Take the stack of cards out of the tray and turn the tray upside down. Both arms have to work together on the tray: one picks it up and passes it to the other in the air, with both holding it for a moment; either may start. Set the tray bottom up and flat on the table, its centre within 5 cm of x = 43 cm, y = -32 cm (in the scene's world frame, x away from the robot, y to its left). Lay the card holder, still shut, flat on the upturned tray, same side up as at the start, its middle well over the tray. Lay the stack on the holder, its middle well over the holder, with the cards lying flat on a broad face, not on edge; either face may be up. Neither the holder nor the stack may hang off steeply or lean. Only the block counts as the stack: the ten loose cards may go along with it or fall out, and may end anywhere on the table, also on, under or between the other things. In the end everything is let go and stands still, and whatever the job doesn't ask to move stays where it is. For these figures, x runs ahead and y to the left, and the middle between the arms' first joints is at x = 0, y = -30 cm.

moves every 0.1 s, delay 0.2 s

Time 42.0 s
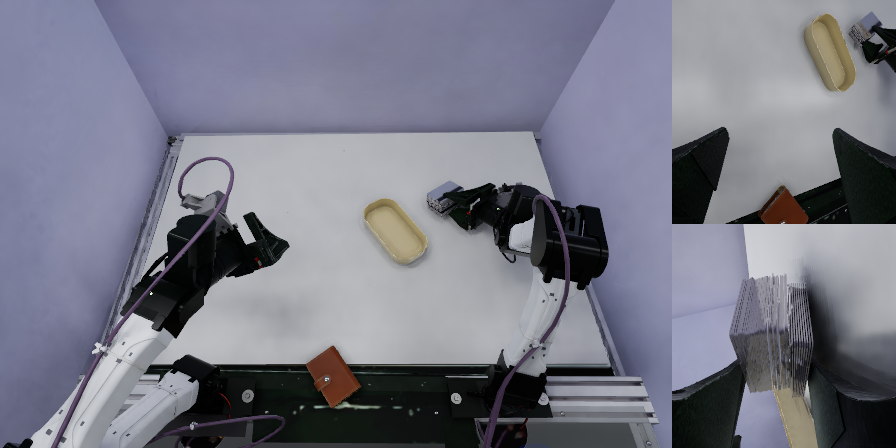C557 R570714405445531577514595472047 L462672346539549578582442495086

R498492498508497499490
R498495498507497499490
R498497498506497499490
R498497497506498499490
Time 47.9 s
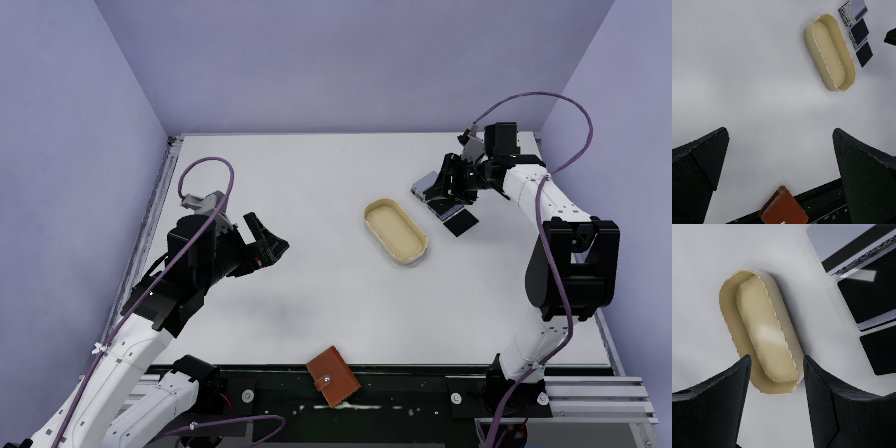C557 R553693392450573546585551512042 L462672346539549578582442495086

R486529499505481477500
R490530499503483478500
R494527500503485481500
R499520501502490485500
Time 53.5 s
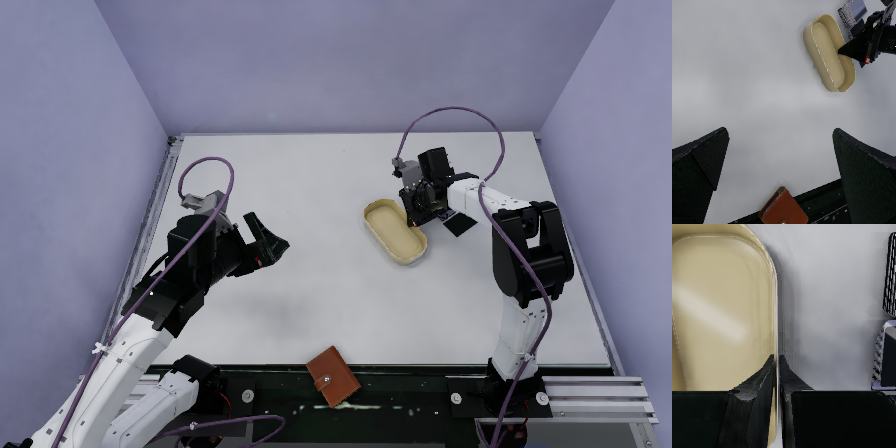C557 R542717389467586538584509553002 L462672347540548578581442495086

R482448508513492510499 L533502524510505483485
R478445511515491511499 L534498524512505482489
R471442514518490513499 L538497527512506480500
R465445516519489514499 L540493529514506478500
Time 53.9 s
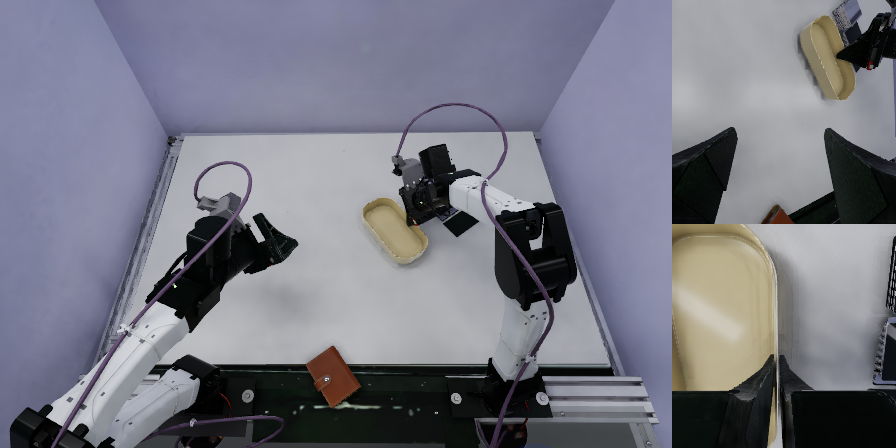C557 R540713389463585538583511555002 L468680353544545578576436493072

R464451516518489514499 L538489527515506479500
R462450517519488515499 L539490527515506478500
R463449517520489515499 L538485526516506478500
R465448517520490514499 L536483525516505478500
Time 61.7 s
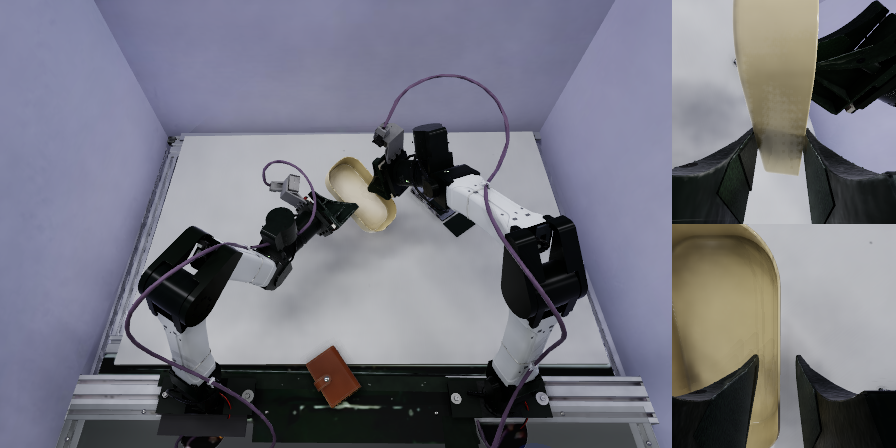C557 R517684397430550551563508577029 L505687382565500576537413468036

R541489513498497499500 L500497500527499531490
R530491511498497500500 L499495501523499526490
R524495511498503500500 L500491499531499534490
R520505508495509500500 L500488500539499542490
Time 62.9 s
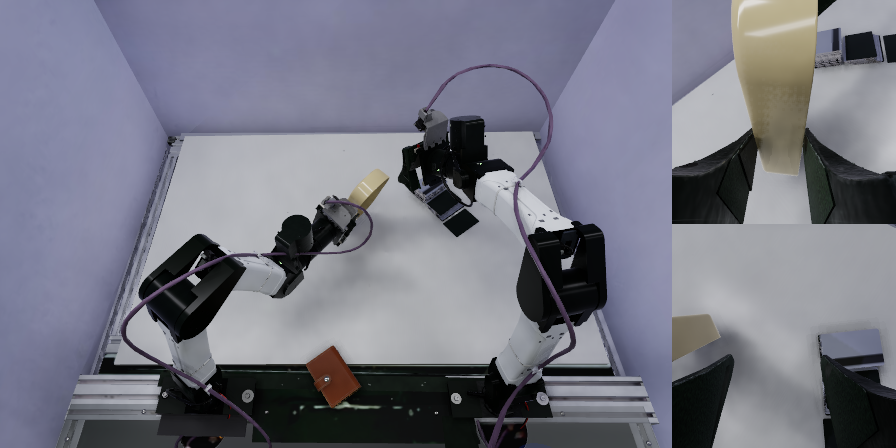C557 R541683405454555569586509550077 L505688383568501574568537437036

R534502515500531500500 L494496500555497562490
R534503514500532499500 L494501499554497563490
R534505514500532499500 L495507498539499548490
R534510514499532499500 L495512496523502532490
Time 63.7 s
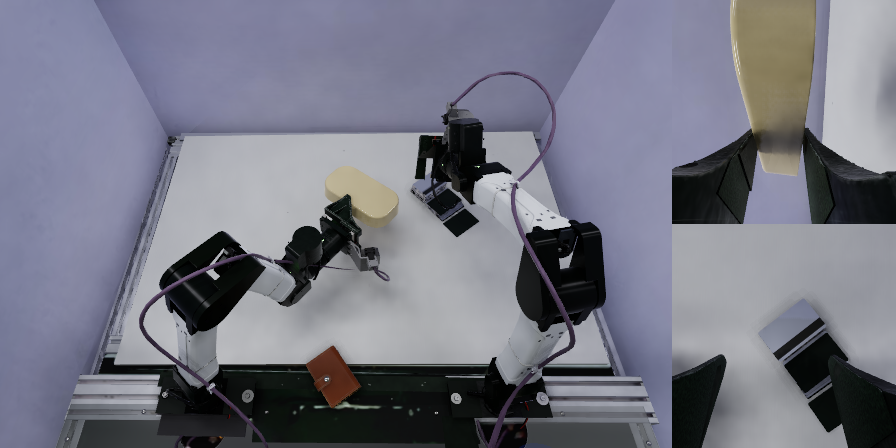C557 R558686411498558582600507498086 L505686384568503573501600494036

R532511513497532498500 L495544498490507512490
R533512511497532498500 L496544497490508512490
R534515508496532498500 L498543496490508512490
R534517506495533497500 L499543496490509511490
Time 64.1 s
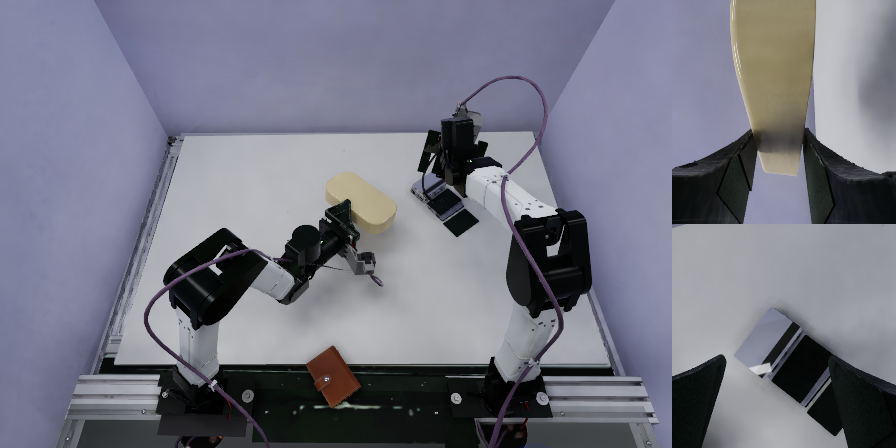C557 R565690416520559578595507471086 L504694385571512570492599491036

R527514503496525497500 L500533496492507509490
R527513501496524497500 L500527496495505506490
R527512499495522497500 L501520497498504503490
R526510502496522497500 L501518498499503502490
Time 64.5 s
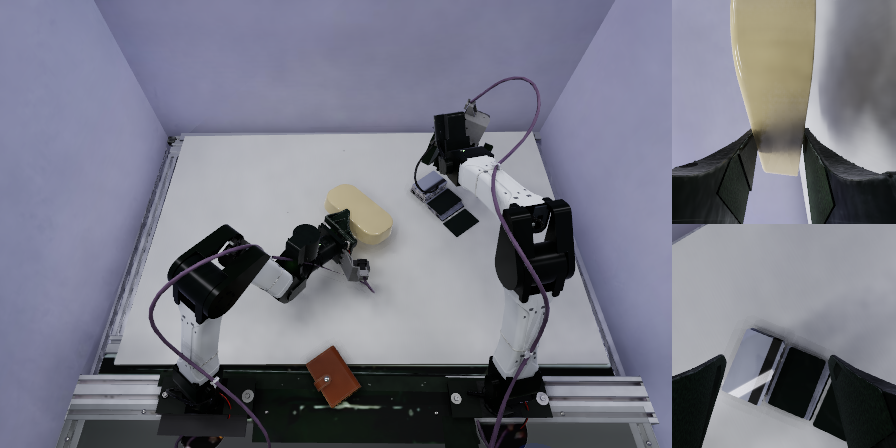C557 R571693419538560570586506449086 L503704385573524565483597483036

R521509500496517497500 L501512499
R521511496495515497500 L501505500
R522511495495514496500 L501499501503502499490
R522509498496515496500 L501500501503502499490
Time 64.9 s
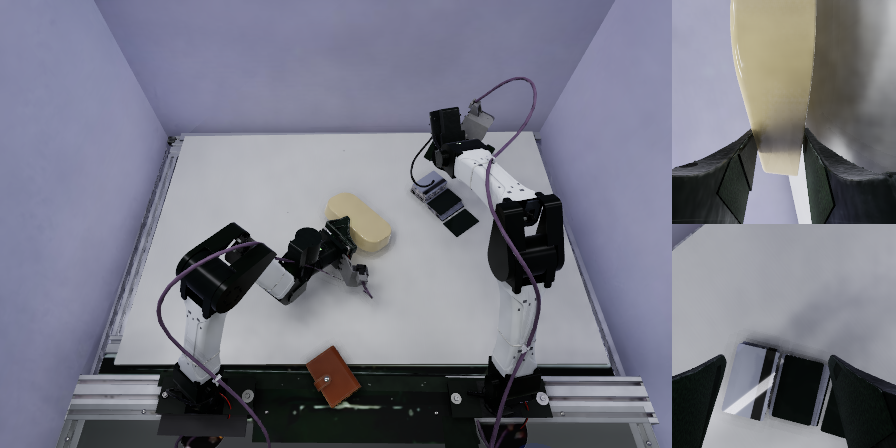C557 R574695421548561563577505437086 L503710384572529563480596479036

R523509499496515496500 L501503500502502499490
R524510498495515496500 L501503500
R524510496495514496500 L501502500
R522508495495512496500
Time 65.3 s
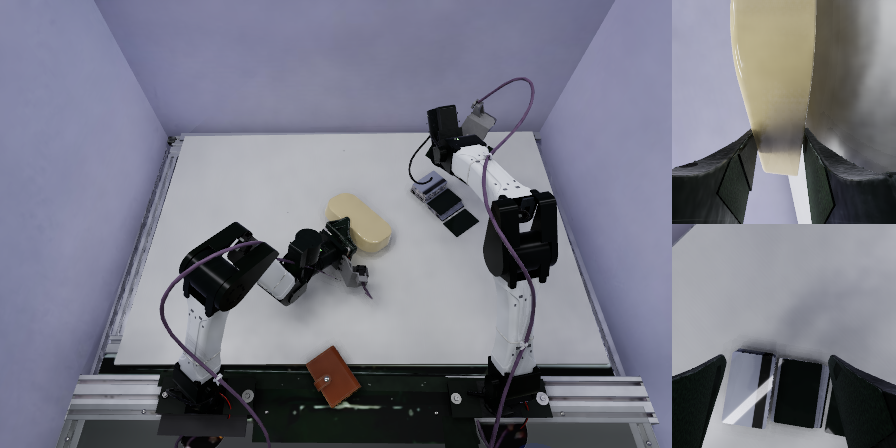C557 R576696422553561558571505430086 L503711384573528563480596480036

R519507493495509496500
R516506494496507496500
R515505494496506496500
R515505495497505496500
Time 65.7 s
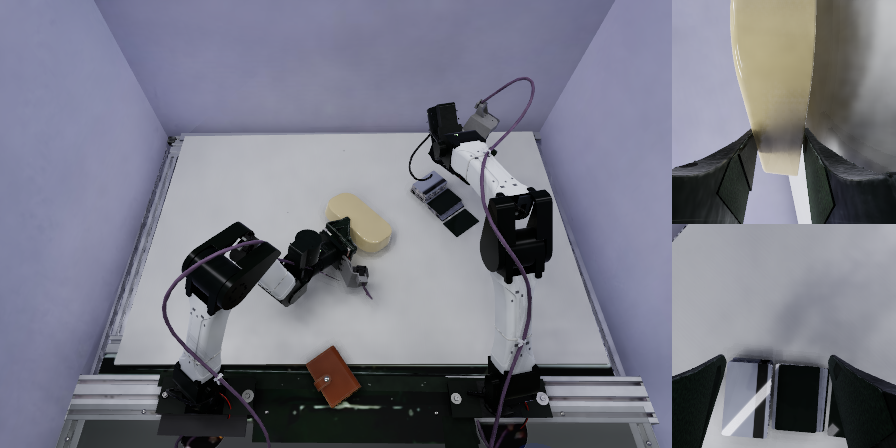C557 R578697422557562554567504425086 L504711384573527563480596481036

R514505495496505496500
R513504496497504496500
R509504497497503497500
R504502498
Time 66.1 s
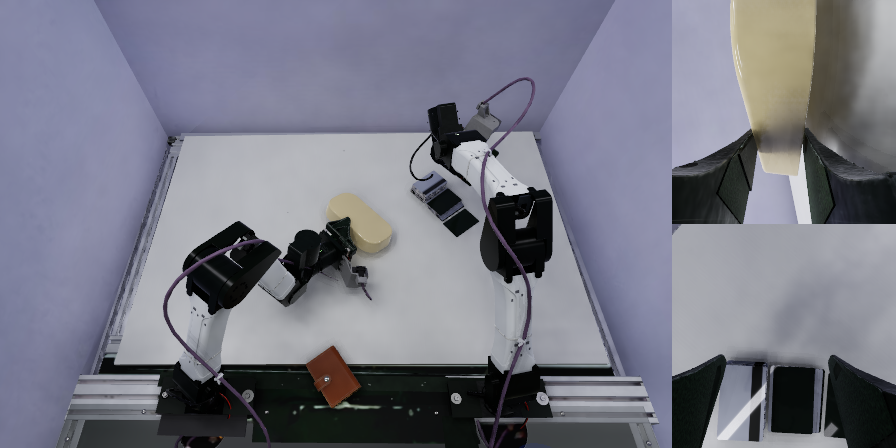C557 R580697421559562552565502424086 L504711384574526562481596482036

hold
R499498501
R498498501
R498499501
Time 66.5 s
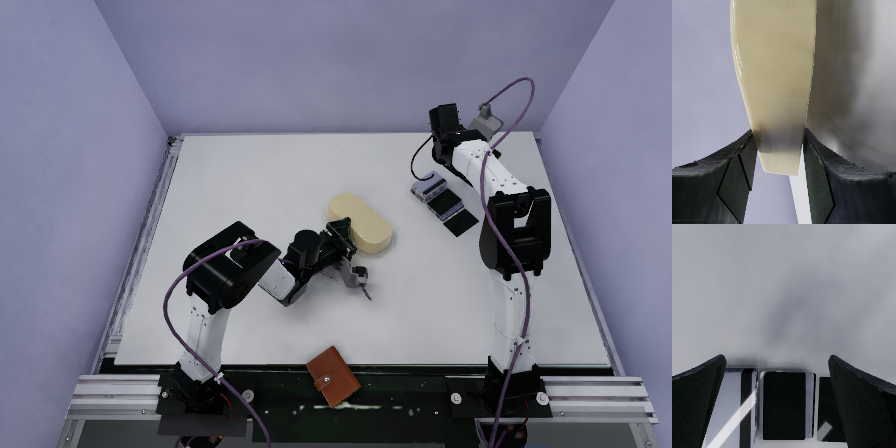C557 R582698420562562549563499422086 L504711384574526562481596482036

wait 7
L499500500500500500514
L499501500500500500510
L499501500500500500509
L499502500
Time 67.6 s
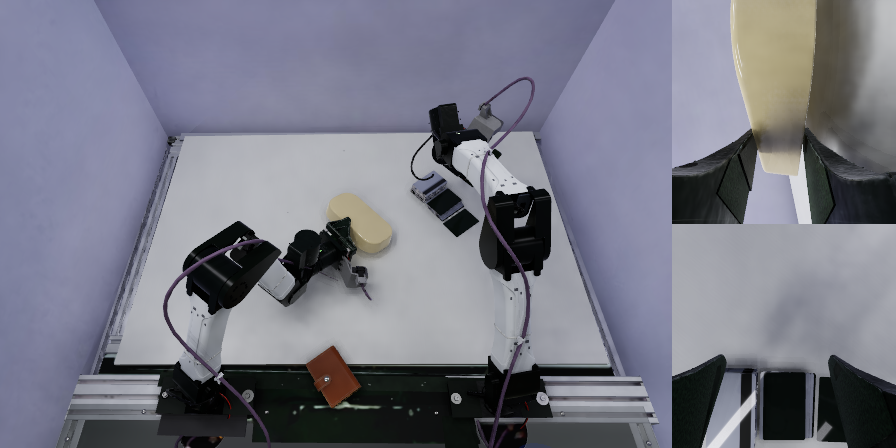C557 R582698420562562549563499422086 L504711384574526562481597482041

L500503499
L500503499
L500501499494500507506
L500499499488500513506
L499497499484500518511
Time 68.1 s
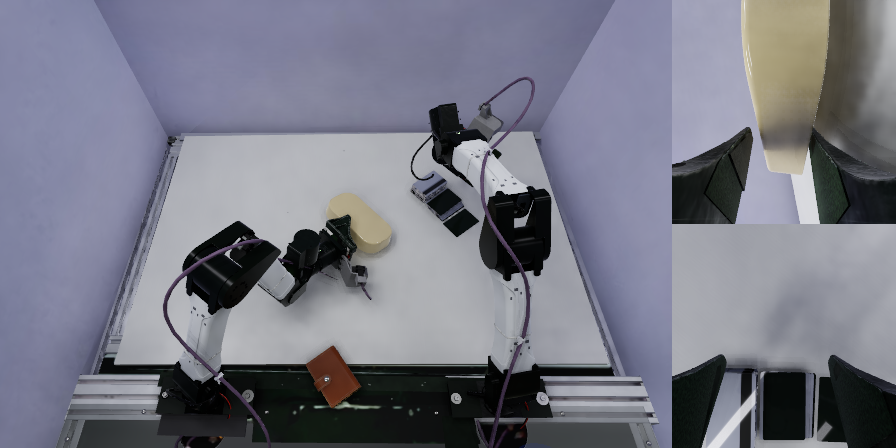C557 R582698420562562549563499422086 L504711384574526562481597483046

L500486500483500519507
L496486496482499521509
L489498489479499524505
L481493478480500521500
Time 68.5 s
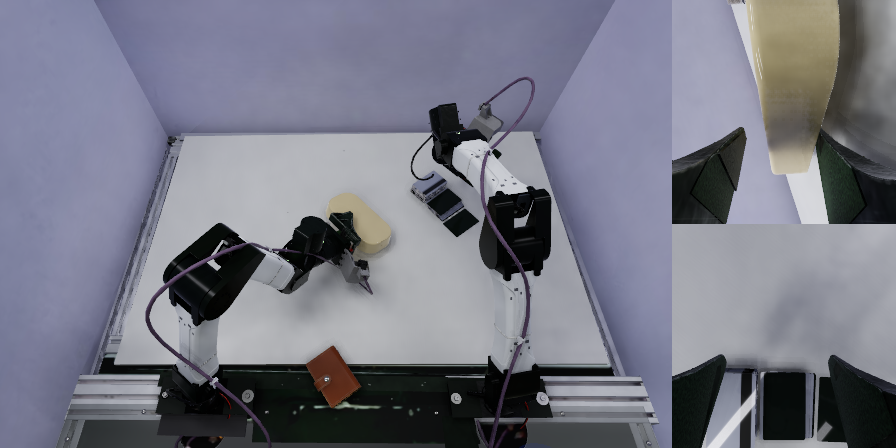C557 R582698420562562549563499422086 L504709385570542558469591472058

L474480470482501517500
L475466457481504514500
L480456449480507512500
L486466444479508510524
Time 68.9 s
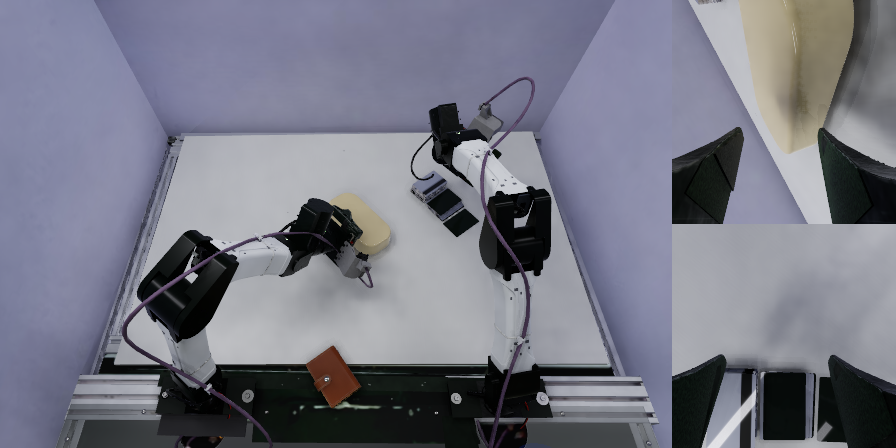C557 R582698420562562549563499422086 L500705382561562550454579459061

L488485437477508510524
L488503434476508511517
L491511432475509511500
L494506433476508509500
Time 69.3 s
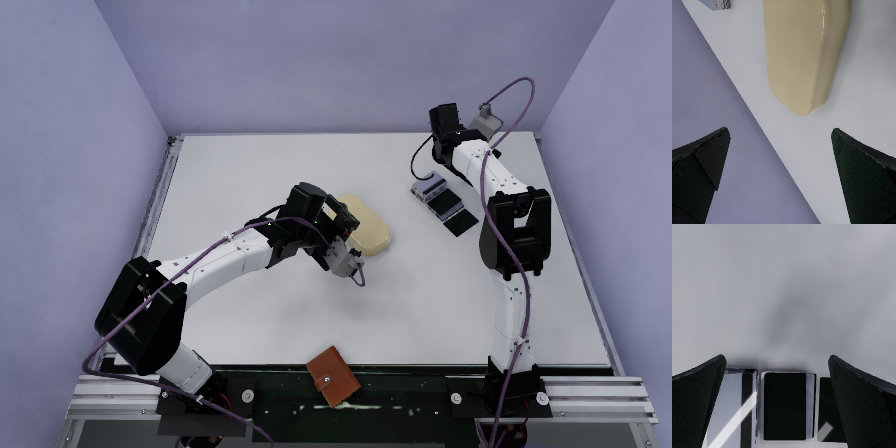C557 R582698421562562549563499422086 L496692372559571539447570452085

L495500436479507507500
L495498436479506507500
L495500436479506506500
L494501438479506506500
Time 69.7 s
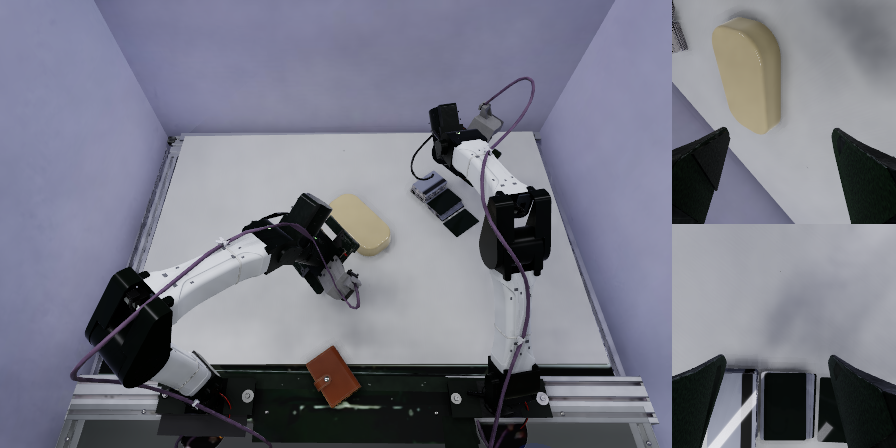C557 R582698421562562549563499422086 L495695356554582521437555445085

L493504437479506507500
L492505436479506507500
L492506437479506507500
L491508436479505507500
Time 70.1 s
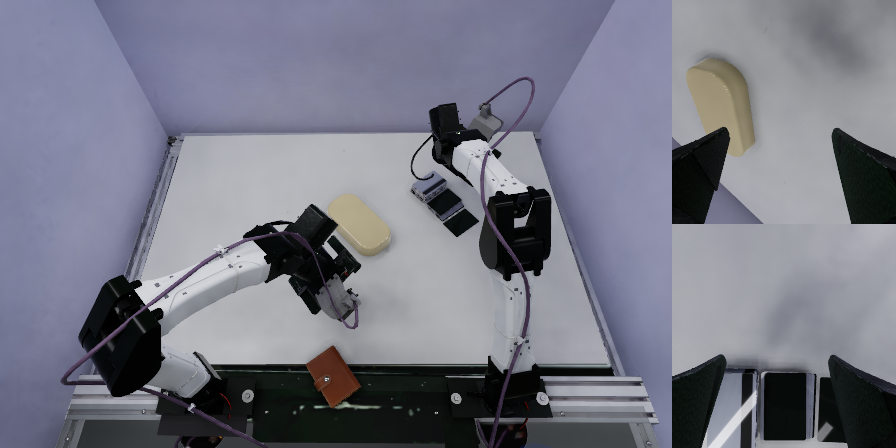C557 R582698421562562549563499422086 L494697342549587505431543442085

L490511436478505508500
L488514435478505508500
L486517434477505509500
L484519435477505510500
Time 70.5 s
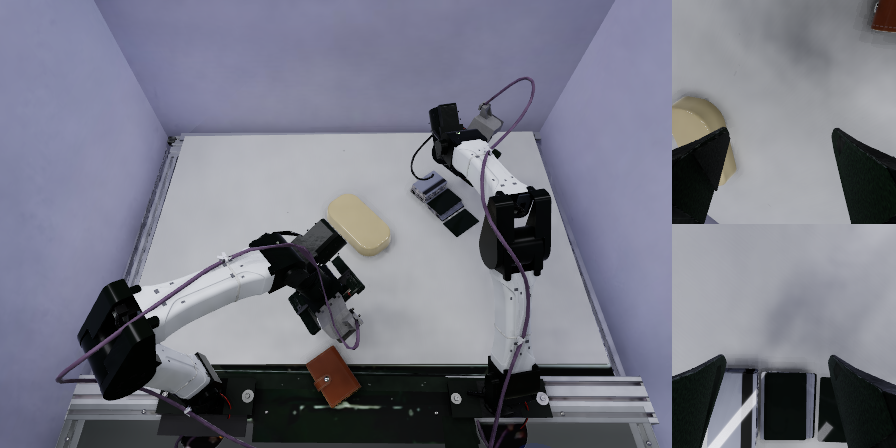C557 R582698421562562549563499422086 L495699329545589490425532442085

L485516438478505509500
L486512450482503508500
L485511455483502508500
L485511460485502508500
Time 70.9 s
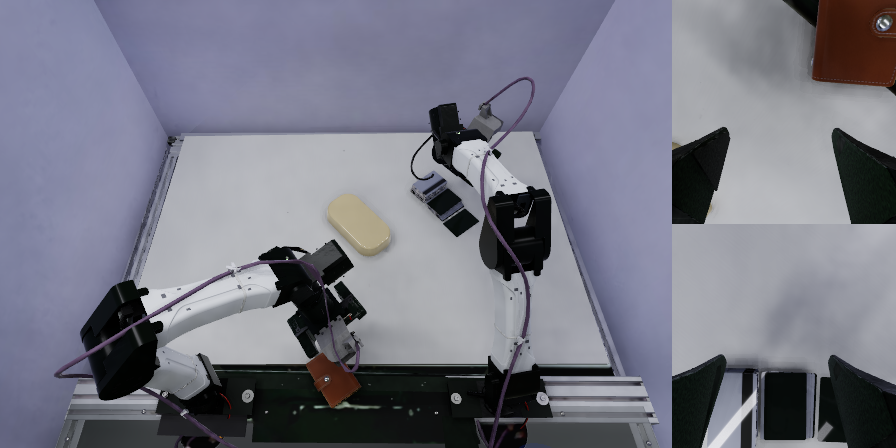C557 R582698421562562549563499422086 L494704315540588475420520443085

L485512461485502508500
L485511463486502508500
L486510466486502508500
L487509469487502508500
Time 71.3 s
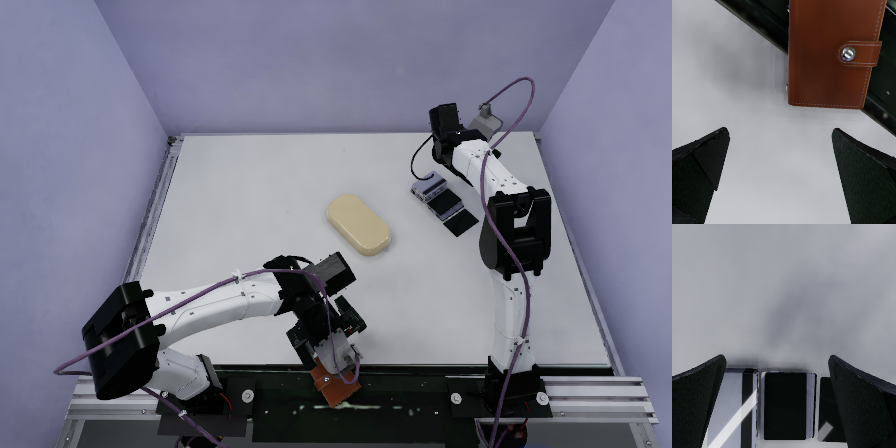C557 R582698421562562549563499422086 L494707309537587468419514443085

L487509471488502508500
L485509471488502508500
L485508471489501507500
L486507473489501507500
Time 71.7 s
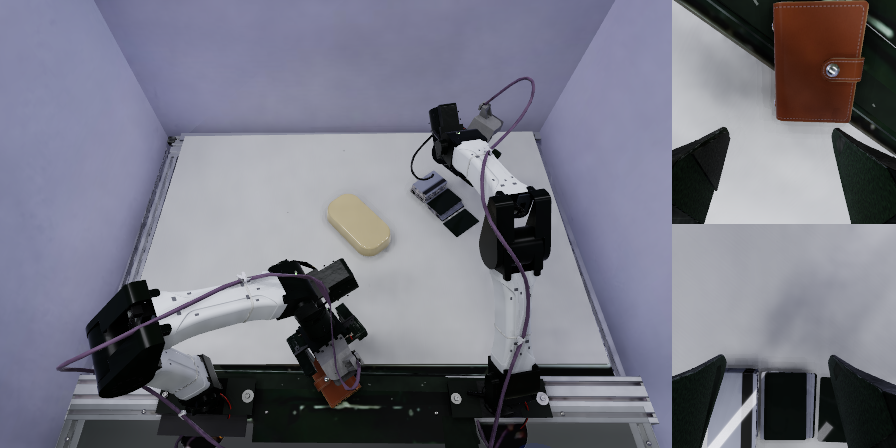C557 R582698421562562549563499422086 L494708305535586463418510444085

L487505476490501507500
L489503480491501506500
L488503481492500506500
L488502482492500505500
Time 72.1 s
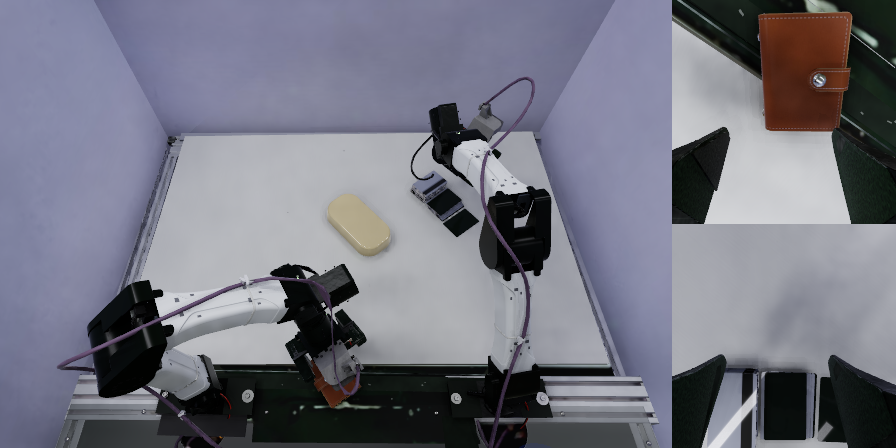C557 R582698421562562549563499422086 L493710302533586461417506445085

L488502482492500505500
L489501484493501505500
L490501488495501504500
L493500492497500503500
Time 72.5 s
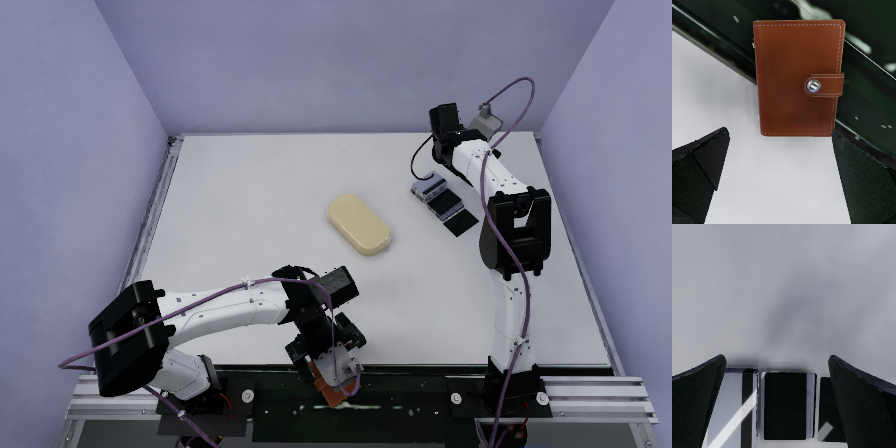C557 R582698421562562549563499422086 L492710300532585458417504444085

L495500497
L498500499
hold
L501499502
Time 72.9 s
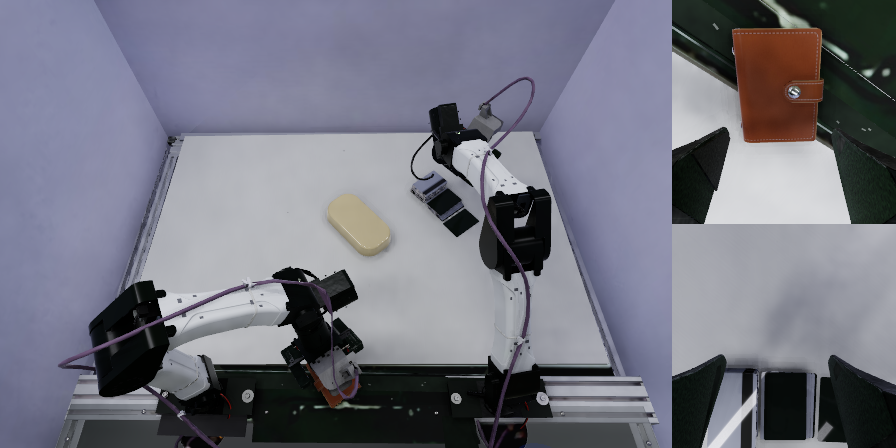C557 R582698421562562549563499422086 L490710298529584454417498445085

L501499502
L501499502
L501499502
L501499502
L501499502
L501499501
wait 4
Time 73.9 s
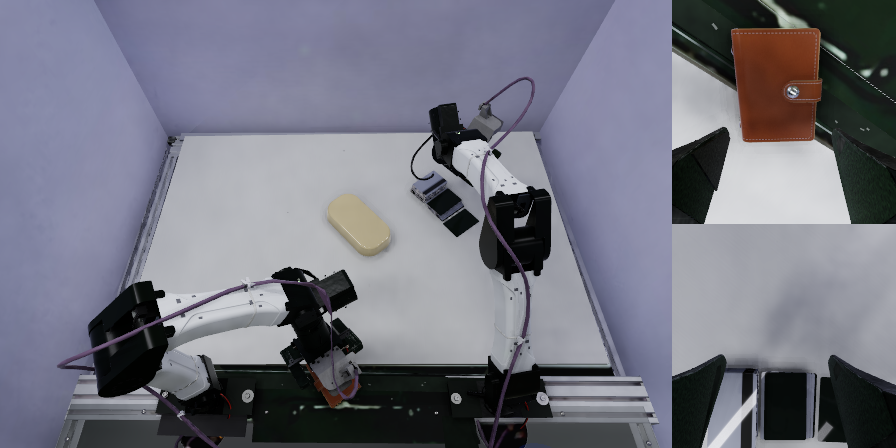C557 R582698421562562549563499422086 L490710297529584454417499444085

hold
L502506503
L503511505
L503516505
L503519504
L503519503
L504515504
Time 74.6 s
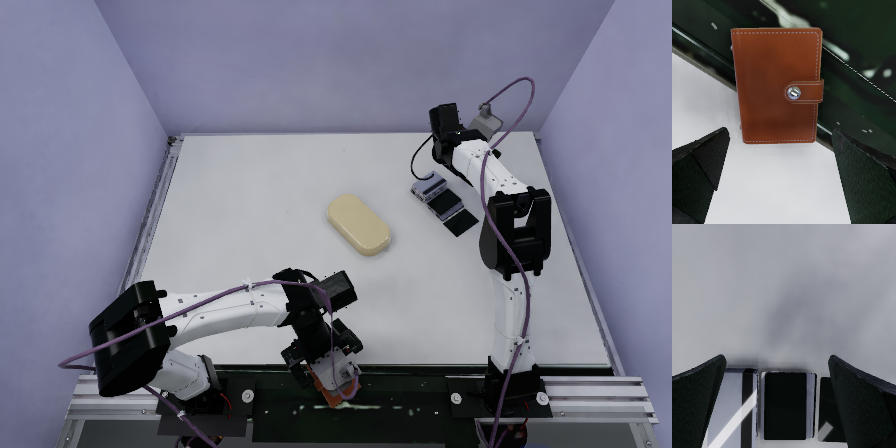C557 R582698421562562549563499422086 L490712297529584454417498444085

L505513504
L504513504
L503514503
L503514503
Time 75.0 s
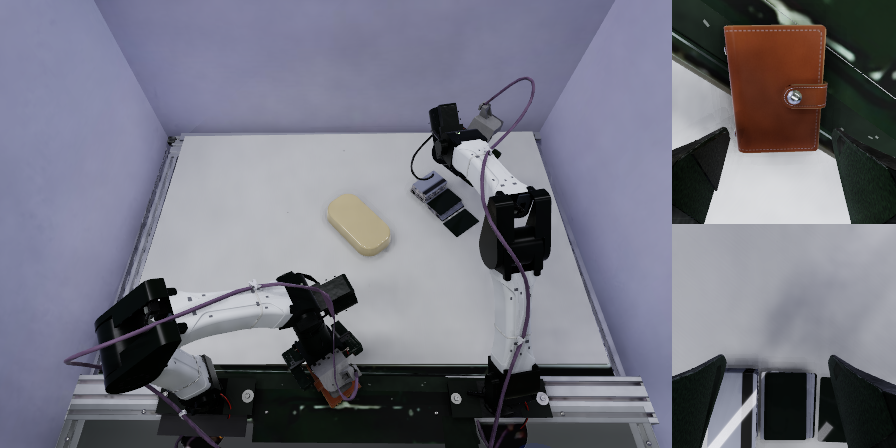C557 R582698421562562549563499422086 L490715298529584454417498444085

L503511503
L503508503
L502506503
L502506503
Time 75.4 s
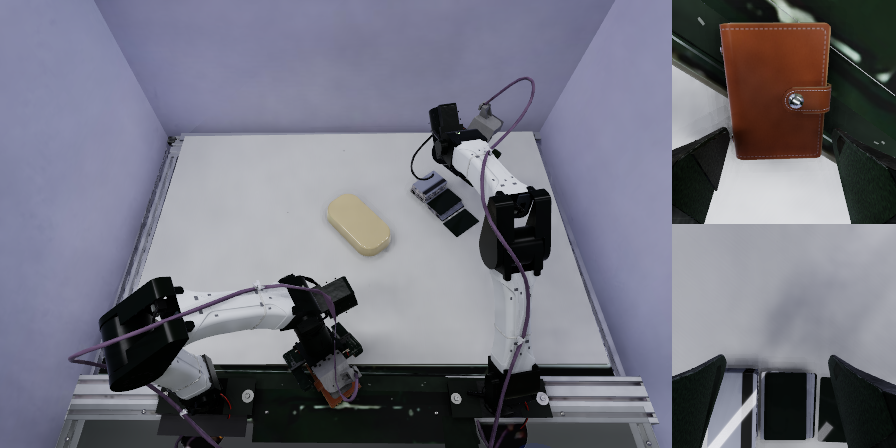C557 R582698421562562549563499422086 L490718298529584454417499444085

L501505502
L500503502
hold
hold
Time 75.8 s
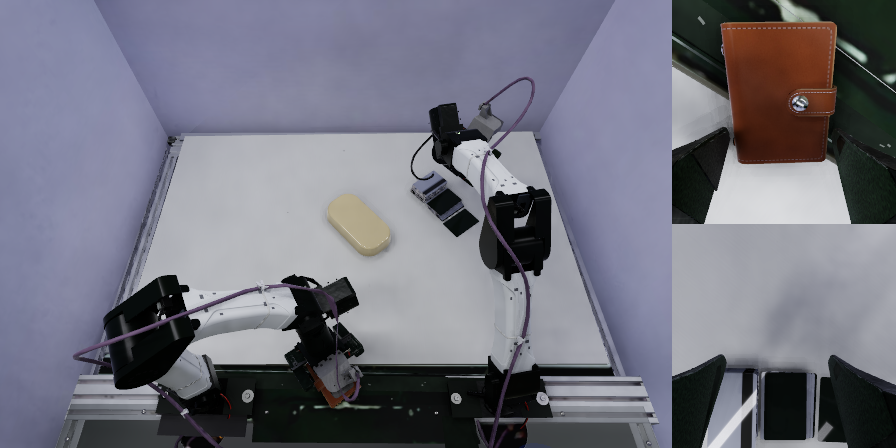C557 R582698421562562549563499422086 L491719298529584454417498445085

hold
L500500501500500500472
L500500501500500500472
L500500501500500500480
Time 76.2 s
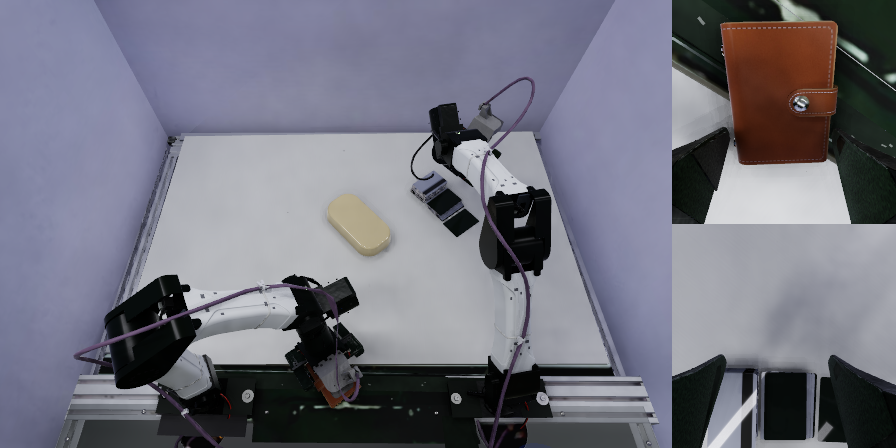C557 R582698421562562549563499422086 L491719298529584454416499445081

L500500500500500501484
L500500500500500501485
L500500500500500500485
L500486502500498500490
L501471504
L504465518500492499490
L508462532501487498490
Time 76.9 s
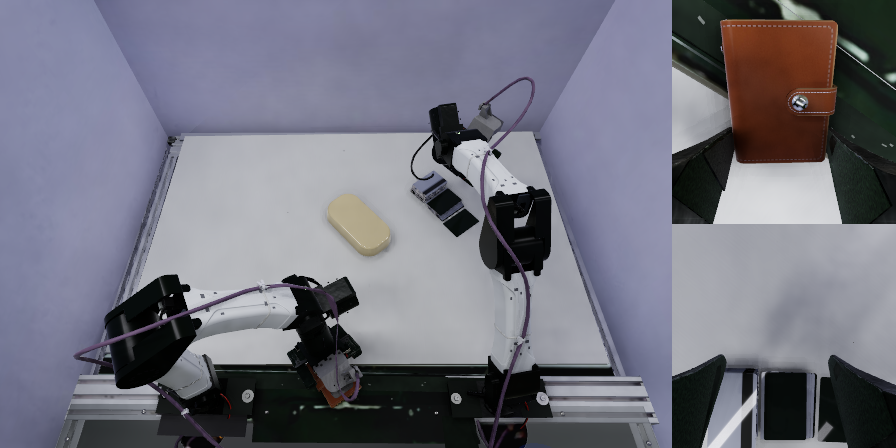C557 R582698421562562549563499422086 L490719298528584454417498445074

L507467536501484498490
L505474538500483499490
L505479537499483500490
L506483537499483501490
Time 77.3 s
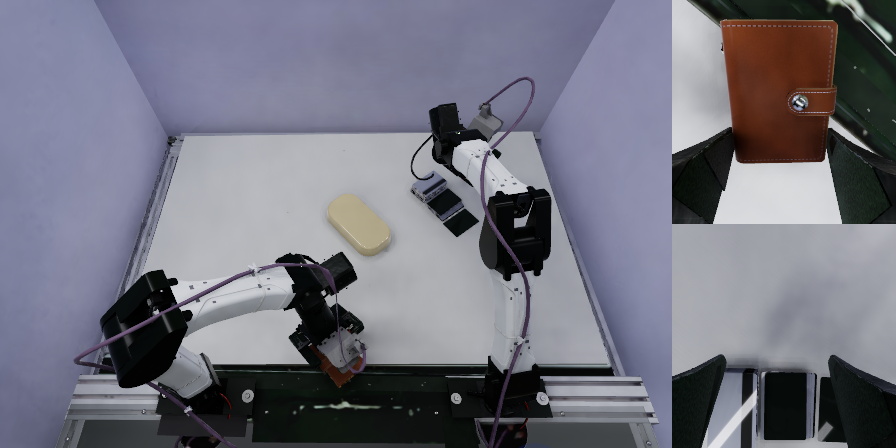C557 R582698421562562549563499422086 L492711308535584459424500435074

L507485539499483501490
L508485541500482500490
L508485540500483500490
L508486542500482500490
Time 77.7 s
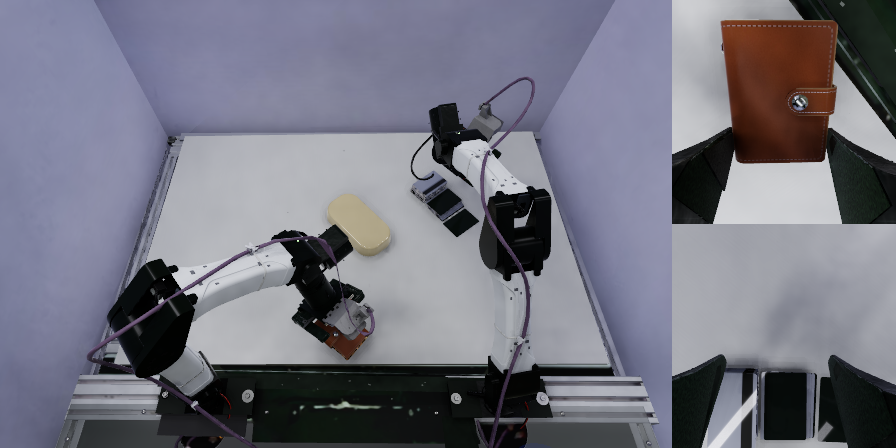C557 R582698421562562549563499422086 L494707320541584464435500424074

L508486544500482500490
L508486542500482500490
L508486544500481500490
L509486544500481500490
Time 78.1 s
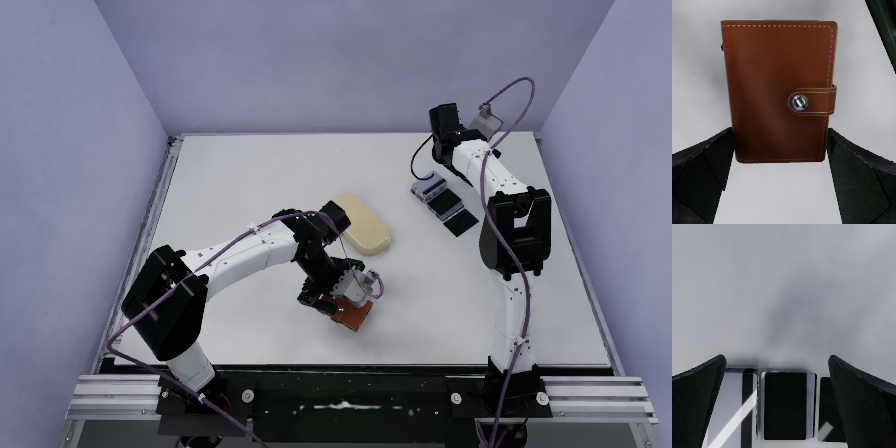C557 R582698421562562549563499422086 L495705333546584471449499414074

L509487542500482500490
L508488544500481500490
L508488545501480499490
L508488544501481499490
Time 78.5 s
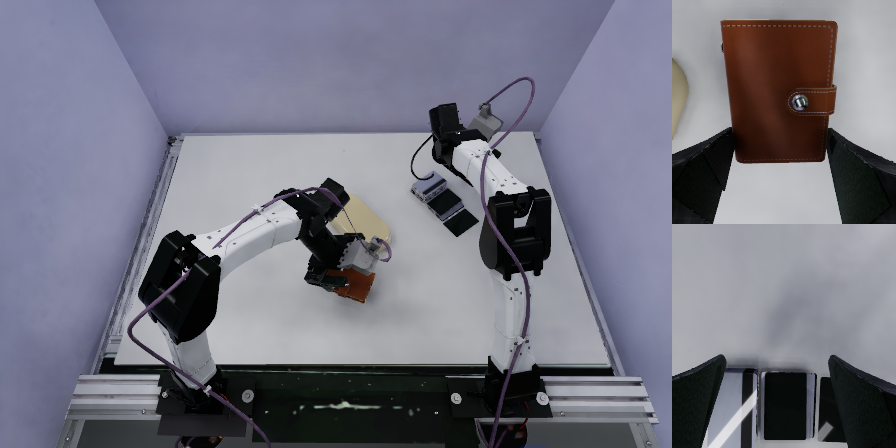C557 R582698421562562549563499422086 L497704346550584479464499407074

L509487546501481499490
L511487549502480499490
L511487547502481498490
L509489547502480499490
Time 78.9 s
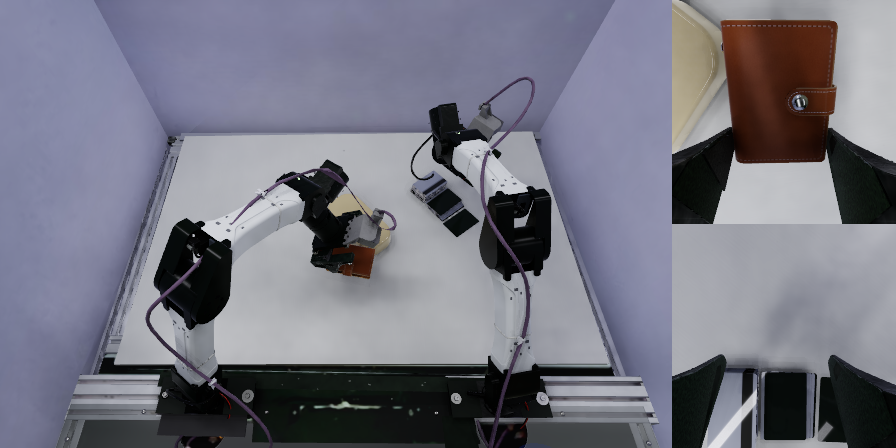C557 R582698421562562549563499422086 L499703359552584488480498402074

L509490548502480499490
L509489548502480498490
L509494546502480498490
L507497541502481498490
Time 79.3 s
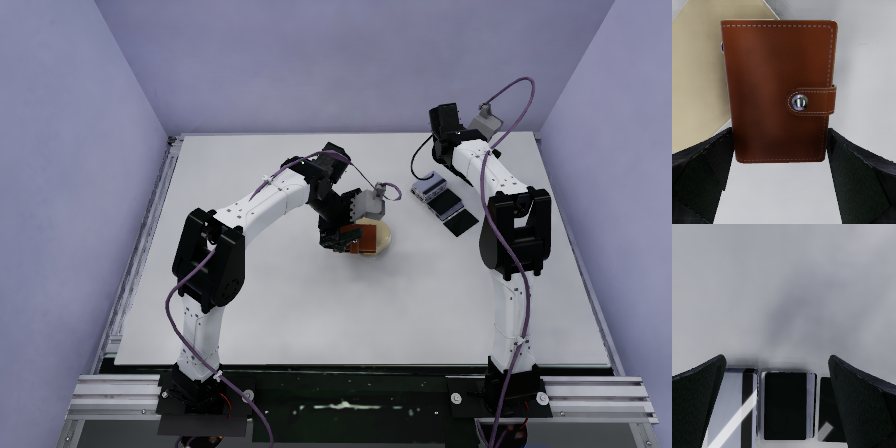C557 R582698421562562549563499422086 L501703372553585497497498400074

L507498538502483498490
L508496535503485498490
L508491527504489498490
L507493519505492497490
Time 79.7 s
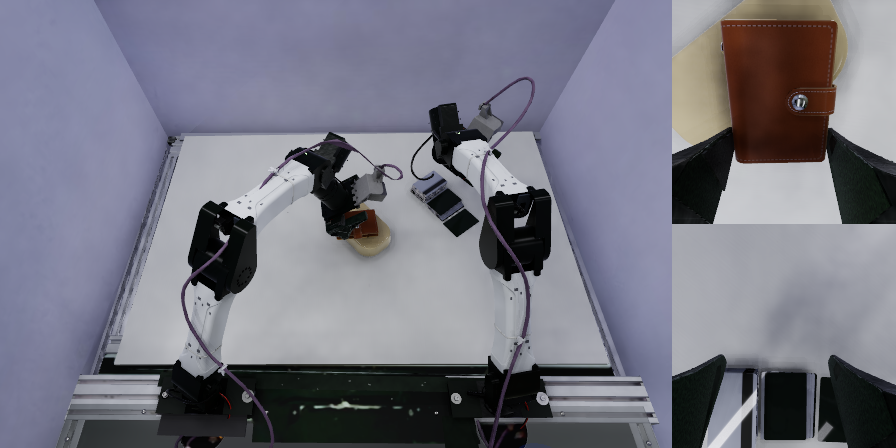C557 R582698421562562549563499422086 L502706382552585503513496401074

L507495513505495497490
L507498511505497497490
L506501509504497498490
L505502507504497498490
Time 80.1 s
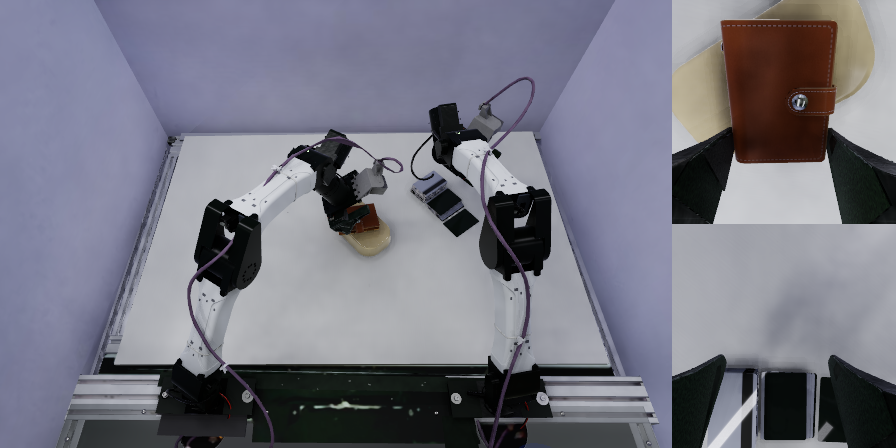C557 R582698421562562549563499422086 L503707386552585507519497402074

L504503507503497498490
L504504506503498499490
L504502506503498499490
L504502507503498499490
